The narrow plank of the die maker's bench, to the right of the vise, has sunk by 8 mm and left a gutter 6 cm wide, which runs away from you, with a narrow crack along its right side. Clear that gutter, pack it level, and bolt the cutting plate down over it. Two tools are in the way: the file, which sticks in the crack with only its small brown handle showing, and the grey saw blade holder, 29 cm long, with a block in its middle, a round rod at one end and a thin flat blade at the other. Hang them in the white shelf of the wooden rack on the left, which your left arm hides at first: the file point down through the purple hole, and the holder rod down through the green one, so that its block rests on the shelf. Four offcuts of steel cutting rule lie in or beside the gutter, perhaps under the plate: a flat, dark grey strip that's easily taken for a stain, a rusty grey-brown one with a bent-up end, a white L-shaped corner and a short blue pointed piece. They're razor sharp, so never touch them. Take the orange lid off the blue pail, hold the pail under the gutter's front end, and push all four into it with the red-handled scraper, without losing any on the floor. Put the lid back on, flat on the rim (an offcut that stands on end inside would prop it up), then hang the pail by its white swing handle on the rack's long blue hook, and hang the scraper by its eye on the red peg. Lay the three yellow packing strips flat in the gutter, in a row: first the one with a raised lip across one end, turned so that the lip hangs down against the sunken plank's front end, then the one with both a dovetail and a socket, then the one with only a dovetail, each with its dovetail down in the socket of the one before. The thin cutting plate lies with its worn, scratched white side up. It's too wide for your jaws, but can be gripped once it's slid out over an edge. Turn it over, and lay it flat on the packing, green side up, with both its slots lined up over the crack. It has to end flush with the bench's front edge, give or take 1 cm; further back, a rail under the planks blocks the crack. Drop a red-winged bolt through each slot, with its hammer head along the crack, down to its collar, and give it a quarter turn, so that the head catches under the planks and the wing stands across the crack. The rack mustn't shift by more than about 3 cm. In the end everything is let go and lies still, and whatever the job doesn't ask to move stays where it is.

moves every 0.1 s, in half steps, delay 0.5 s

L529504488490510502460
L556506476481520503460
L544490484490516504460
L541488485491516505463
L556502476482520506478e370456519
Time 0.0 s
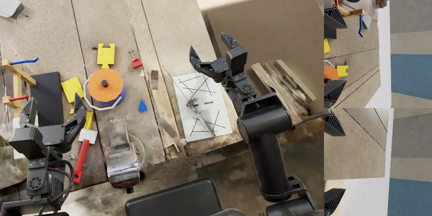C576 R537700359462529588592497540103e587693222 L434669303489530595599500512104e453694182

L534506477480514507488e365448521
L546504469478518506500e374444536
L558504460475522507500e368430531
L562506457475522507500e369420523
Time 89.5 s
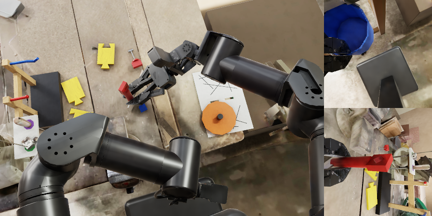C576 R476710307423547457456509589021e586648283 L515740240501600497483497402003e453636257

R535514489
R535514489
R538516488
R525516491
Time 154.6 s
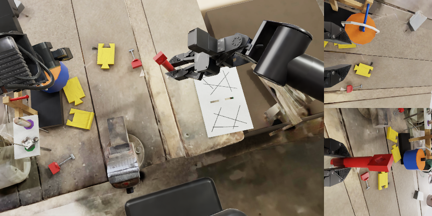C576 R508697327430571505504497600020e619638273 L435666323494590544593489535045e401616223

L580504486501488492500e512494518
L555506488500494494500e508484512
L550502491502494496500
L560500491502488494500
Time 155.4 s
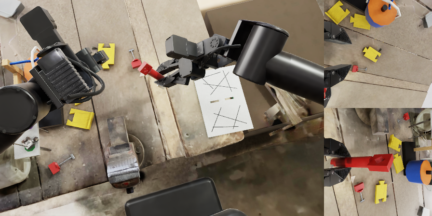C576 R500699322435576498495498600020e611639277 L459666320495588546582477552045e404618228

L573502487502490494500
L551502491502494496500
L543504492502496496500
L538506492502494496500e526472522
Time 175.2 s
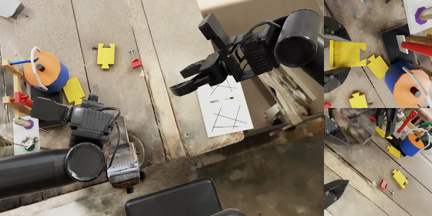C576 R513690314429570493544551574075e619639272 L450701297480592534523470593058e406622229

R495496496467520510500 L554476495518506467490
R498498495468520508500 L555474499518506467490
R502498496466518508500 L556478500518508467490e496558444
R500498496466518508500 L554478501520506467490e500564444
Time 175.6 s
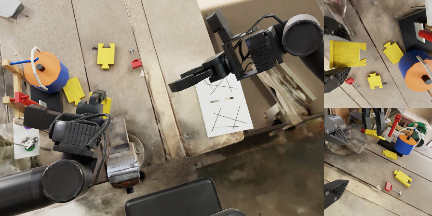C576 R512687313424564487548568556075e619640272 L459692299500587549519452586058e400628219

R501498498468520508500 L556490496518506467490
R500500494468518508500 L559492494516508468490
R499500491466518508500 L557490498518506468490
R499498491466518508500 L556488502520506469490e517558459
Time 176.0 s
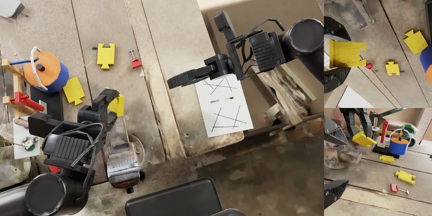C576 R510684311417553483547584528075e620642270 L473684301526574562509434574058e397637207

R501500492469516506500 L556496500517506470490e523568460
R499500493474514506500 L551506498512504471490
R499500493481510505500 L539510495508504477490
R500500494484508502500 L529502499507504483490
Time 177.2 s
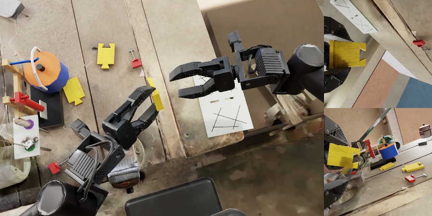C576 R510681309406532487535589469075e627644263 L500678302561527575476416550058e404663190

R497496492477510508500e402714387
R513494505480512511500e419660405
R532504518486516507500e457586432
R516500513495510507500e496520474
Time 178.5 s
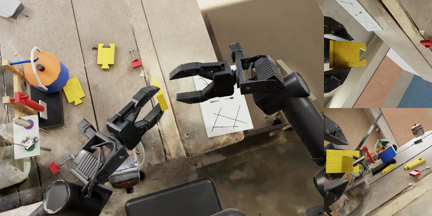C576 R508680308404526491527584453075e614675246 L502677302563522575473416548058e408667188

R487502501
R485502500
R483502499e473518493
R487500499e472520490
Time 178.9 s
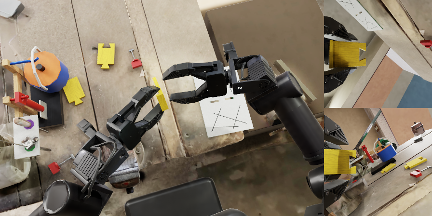C576 R503680308404526490528583452075e611677247 L502677302563522575473416548058e408667188

R494498500497502501460
R499500502498502499460
R498500499500500500460
R498498499499500502460
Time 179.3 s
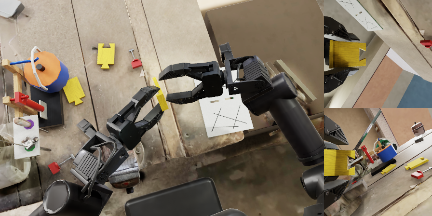C576 R501681308404527491528583452075e608678246 L502677302563522575473416548058e408667188

R498498499499500502460
R498498499500500500460
hold
hold
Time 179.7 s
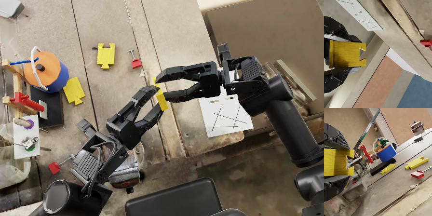C576 R500681308404527491528583451057e606681245 L502677303563522575473416547058e408667188

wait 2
L500500500499500502521
L500500500499500502521
L501500498500500500518
L500498500500500500508
hold
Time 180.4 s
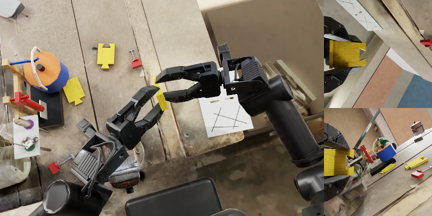C576 R500681308404527491528583451058e606681245 L502677303563522575473416547058e408667188

hold
hold
hold
hold
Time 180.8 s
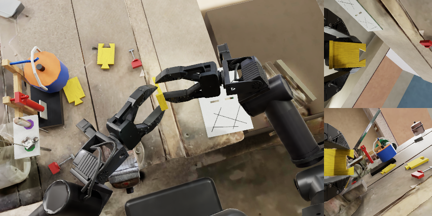C576 R500681308404527491528583451058e605681245 L502677302563523574473416548077e407667188

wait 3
L479494478
L460488457501500503500
L466496468
Re482512492 L484506487e503500473
Re478514491 L495504496501502503500e512518481
L496502500
L497504503499500502500
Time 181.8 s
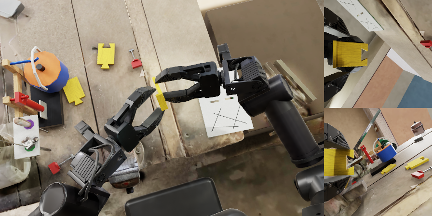C576 R500681308404527491528583451058e605681245 L500676300563522574473416548077e406665186

L500506515501504509500
Re482510492 L504510528502506516500
Re478512491 L509514550502510525500e528536553
L517518563504514532500e533536575
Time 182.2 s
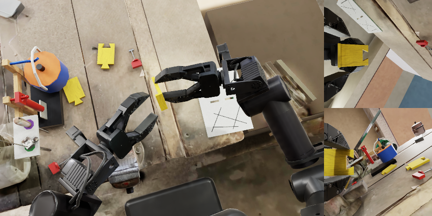C576 R500680308404526491527583451058e602682244 L497676297563523574476415547077e404663181

L512502549504508517500
R505514489509496489490 L509504550505510519500
R508528475519492475490 L507520560503514529500
R505514478514494482490 L506510548503508519500
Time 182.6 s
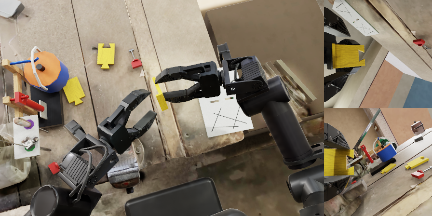C576 R500681307404527491528583451058e601683244 L498679301563532570489414549077e406665186

R500500500500500500490 L500500500500500500500
R500500500500500500490 L500500500500500500500
R502508496505498493490 L499514513500502506500
R501504498 L500504506
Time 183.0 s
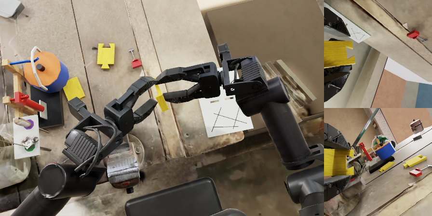C576 R501682308405529492529582452058e600684243 L499680307563537568500412548077e410668195

hold
hold
hold
R530490502501500498490
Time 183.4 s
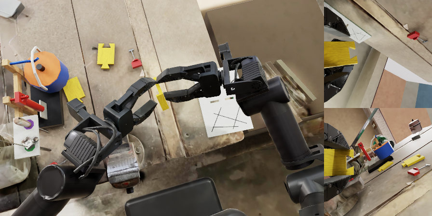C576 R501684308405532492532583453058e600684243 L499682308563539567503413549077e409668195

R559482503 L498500499
R559484505502502496490 L499500497
R535496500503500493490 L497500497
R518502494505498493490 L495498496
R510506491508498492490 L492510525500506515500
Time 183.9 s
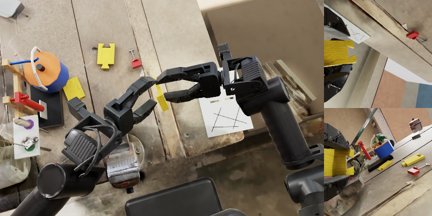C576 R503683308406532491532582453058e602683243 L499682308563539567503412548077e410668195

R505510489507496490490 L489522552501514529500
R502520479512494481490e524484504 L486520570506514533500
R501530472521492472490e533478505 L483518571506514533500
R500532465522488468490 L480520568505516535500
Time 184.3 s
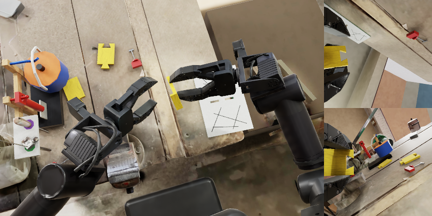C576 R511681308407535492535582455058e607681243 L499682308563539567504412548077e410668197

R499532462521488470490 L476518568505516535500
R498530464523490471490 L473518564505514535500
R498530464521490470490e530474511 L470518561505514535500e523476564
R499530462519488471490e533466518 L467520558503516534500e524474562
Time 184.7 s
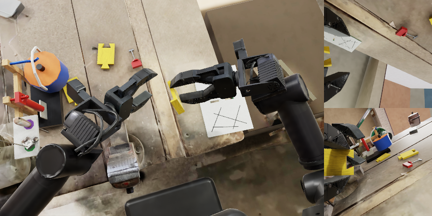C576 R512686305413548493548581465058e610679243 L497689318560553560528416546077e411665208

R502532464522488468490 L464520559504514532500
R498532464522488468490 L459520556505514535500
R494528463521488472490e510478522 L458520552505516535500
R496528464522488473490e512474527 L456520549503516534500
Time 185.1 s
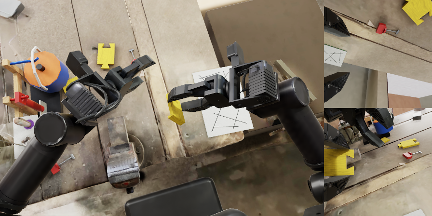C576 R512693298426567496567572481058e614676244 L491694330551566555555426538077e414660221

R500530463523488471490 L453520545503514534500
R497530462521488470490 L449520544505514535500
R492528462519488471490e479496528 L449520539503516534500
R490526461520488474490e479492535 L446520536503516534500
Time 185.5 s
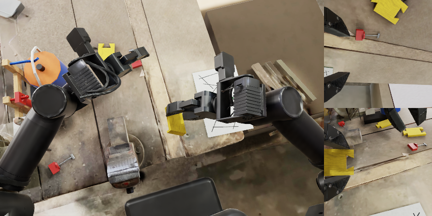C576 R512699292442581502581558494058e616673247 L484700339541575552573439531077e418655231

R498528464521488470490 L444518535505514535500
R495530461520488469490 L443520528503514534500
R501528468521488470490 L447520523502514531500
R504516484517490481490 L467510516502508520500
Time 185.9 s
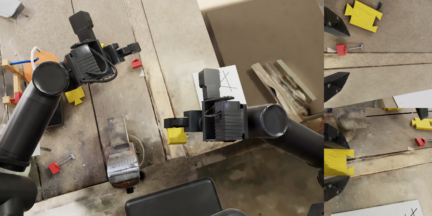C576 R512707285463592513593536510058e615670253 L473707348526583549590461518077e424645241

R504510491513490486490 L474506511502508516500
R500510489510494487490e459438556 L472510510501508518500
R498506490509494489490e453438554 L470510509501506518500
R498504495508494491490 L479508509502506512500
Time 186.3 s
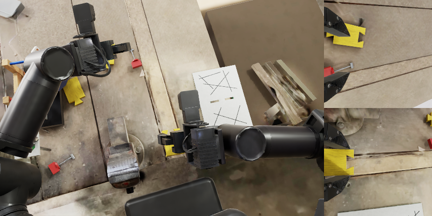C576 R512713278481595525597514519058e610662265 L461712354510586549598484507077e429639247

R500504496507496494490 L483506504501504509500
R500508496e478476517 L490504502
R499512497e482476516
R498512499
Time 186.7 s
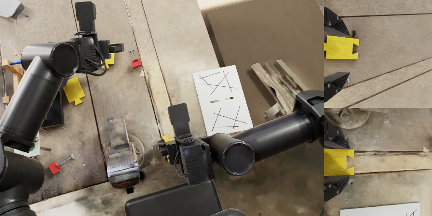C576 R512716276488595530597505523058e604651276 L456714356503587550600495503077e431637249

R501514498501500498490
R499514497e480484511
R500510496e479476515
hold
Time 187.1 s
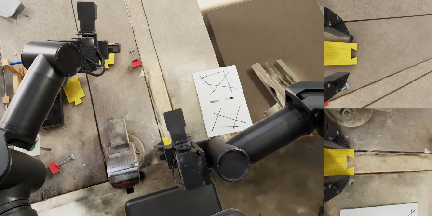C576 R512718275491594533597501525058e599645281 L453715357500587550600500500077e432636250

hold
hold
hold
hold
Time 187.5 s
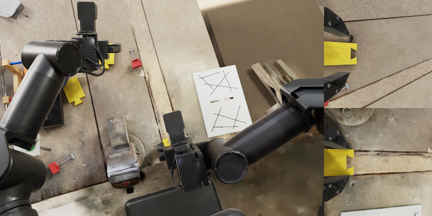C576 R512720275492594533597500525058e597643282 L453715357500587550600500500077e432636250

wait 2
R499506502
R500512506503498499490
R501512507e487484510
R501512503e485478511
R500510506
R501512503
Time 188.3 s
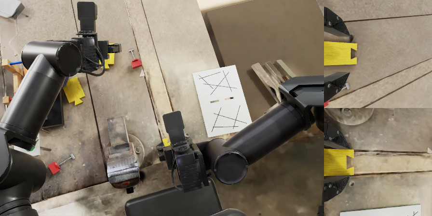C576 R512720275491594533597500525058e595641283 L453715357500587550600500500077e432636250

R501512503
R502514501e483482508
R502514501e480478511
R500500500500500500490
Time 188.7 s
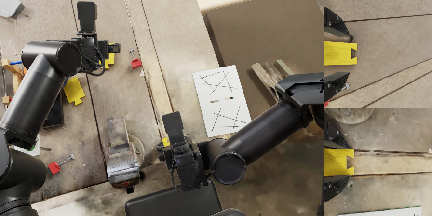C576 R512723276491594534597499526058e593639285 L453715357500587550600500500077e432636250

hold
R502500501
hold
R500500504500498500490
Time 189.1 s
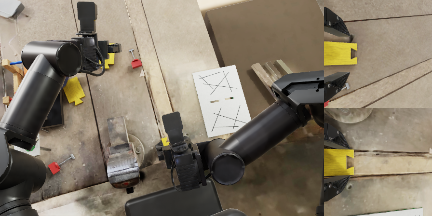C576 R512724276491593535597500526058e592637285 L453715357500587550600500500077e432636250

R500498511
R500498511
R499498508e491488505
R500500504e491490505
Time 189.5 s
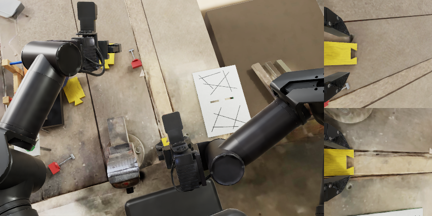C576 R512724276491593534597500525058e591636286 L453715357500587550600500500077e432636250

hold
R501500503503500499518
R499500502503500499518
R499500502500500500515
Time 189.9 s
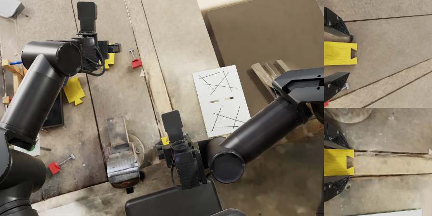C576 R512724277491594534597500526058e591634286 L453715357500587550600500500077e432636250

R502500501500500500507
hold
hold
hold
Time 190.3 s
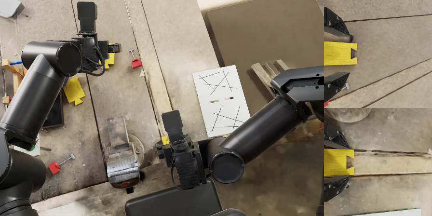C576 R511724277491593535596500526067e590633287 L453715357500587550600500500077e432636250

hold
hold
hold
hold
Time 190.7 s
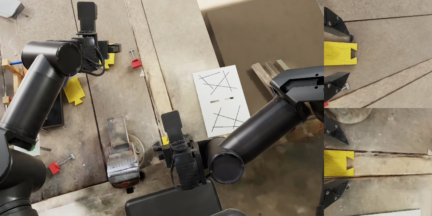C576 R511724277491593535596500526074e590633287 L453715357500587550600500500077e432636250

hold
L501512498
L499522497
L500528496
L500526496
L502520496
L500520496
L501518498
L501520498
L501516498
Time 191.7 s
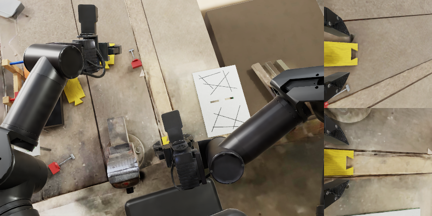C576 R511724277491593535596500526074e590633287 L453718357500586550600500500077e433637250

L499510497500500500460
L501506498500500500460
L501504498500500500460
L501502498498500499460
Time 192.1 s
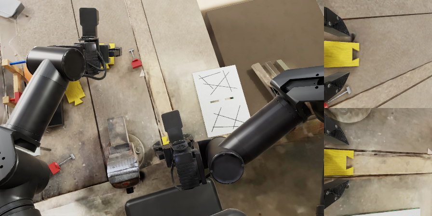C576 R511724277491593535596500526074e590633287 L453721357500586550600500500077e433639250

L501502498498500499460
L499502497500500500460
L499504497
L499504497
